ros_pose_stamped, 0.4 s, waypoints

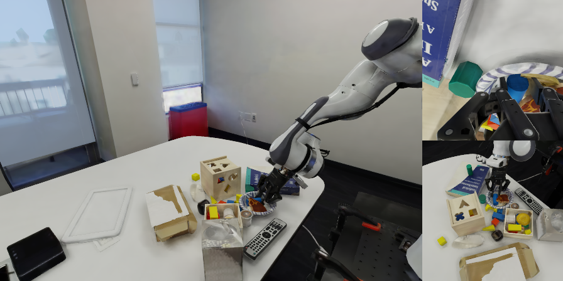R 511 -207 24, 43 25 -87, -79 56 -24, 35. Camera 155 518 612, 60 -71 -37, -77 -63 -4
pose: {position: {x: 0.5111, y: -0.2074, z: 0.0244}, orientation: {x: -0.470, y: 0.844, z: 0.003, w: 0.259}}
gripper: {position: 0.0350}

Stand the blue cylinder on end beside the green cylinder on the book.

pose: {position: {x: 0.5085, y: -0.2079, z: 0.0280}, orientation: {x: -0.469, y: 0.844, z: 0.003, w: 0.259}}
gripper: {position: 0.0001}
